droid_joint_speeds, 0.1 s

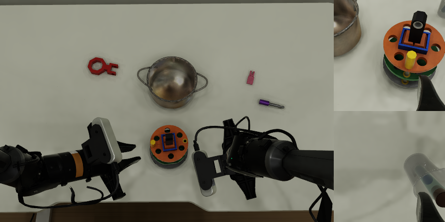R joints 47 101 -37 -29 29 -33, 208 -149 91, 20 -10 -97, 94 28 17, 29. L joints -27 103 -14 38 -50 -1, 204 79 123, 34 -74 -58, -91 -41 0, 20. Camera 6 -3 885, 37 1 -93, 3 -100 0

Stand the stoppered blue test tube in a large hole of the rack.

[-0.02, 0.08, 0.01, -0.10, -0.09, 0.10, 0.71, 0.00, 0.00, 0.00, 0.00, 0.00, 0.00, 0.79]
